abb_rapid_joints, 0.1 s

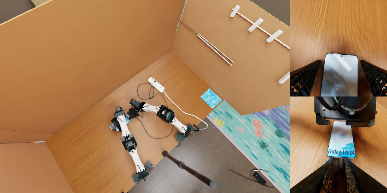R joints 22 142 100 -22 -50 -60, 449 56 15, -1 82 -57, 100 4 4, 29. L joints -17 154 134 -85 -30 -114, 455 200 15, -6 55 -83, 100 6 -3, 96. Camera 200 76 1299, 23 -21 -95, -65 -76 1
T_ROB_R: MoveAbsJ [22.2,141.9,99.7,-21.7,-50.1,-59.9], vmax, fine, tool0;
T_ROB_R: g_MoveTo 28.9;
T_ROB_L: MoveAbsJ [-16.7,154.1,134.1,-85.3,-29.8,-114.2], vmax, fine, tool0;
T_ROB_L: g_MoveTo 95.7;

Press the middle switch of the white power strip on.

T_ROB_R: MoveAbsJ [21.6,137.5,98.9,-21.4,-50.1,-59.8], vmax, fine, tool0;
T_ROB_R: g_MoveTo 30.0;
T_ROB_L: MoveAbsJ [-16.8,149.4,133.2,-84.5,-29.4,-114.0], vmax, fine, tool0;
T_ROB_L: g_MoveTo 96.4;
